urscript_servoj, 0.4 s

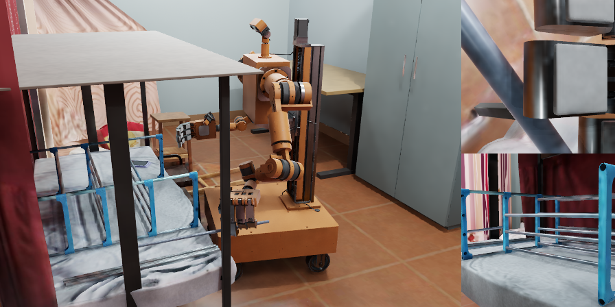R joints 54 -69 -85 -94 19 -27 90, 321 -323 217, -5 99 12, -59 -12 80, 114, tips -131 -31 146, -225 -161 109, -204 -194 105, -174 -219 94. L joints -92 -51 -27 103 63 -130 74, 301 603 68, 6 2 -100, -41 91 -1, 0, tips -139 69 118, -121 92 112, -67 84 92, -45 109 83. Torso joints 358. Base. Camera 583 2129 964, -17 -92 -34, -98 18 0
servoj([0.9510, -1.2019, -1.4853, -1.6385, 0.3312, -0.4779, 1.5675]) # right
rq_move(0) # right
set_thumb([-0.131, -0.031, 0.146]) # right
set_index([-0.225, -0.161, 0.109]) # right
set_middle([-0.204, -0.194, 0.105]) # right
set_ring([-0.174, -0.219, 0.094]) # right
servoj([-1.6026, -0.8924, -0.4626, 1.7943, 1.0997, -2.2639, 1.2993]) # left
rq_move(255) # left
set_thumb([-0.139, 0.069, 0.118]) # left
set_index([-0.121, 0.092, 0.112]) # left
set_middle([-0.067, 0.084, 0.092]) # left
set_ring([-0.045, 0.109, 0.083]) # left
set_torso([0.358])
set_base([0.000, 0.000, 0.0000])

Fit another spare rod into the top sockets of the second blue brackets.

rq_move(1) # right
set_index([-0.225, -0.161, 0.110]) # right
set_middle([-0.203, -0.194, 0.105]) # right
servoj([-1.5609, -0.8609, -0.4647, 1.7958, 1.1784, -2.2357, 1.1976]) # left
set_thumb([-0.140, 0.069, 0.118]) # left
set_index([-0.122, 0.093, 0.113]) # left
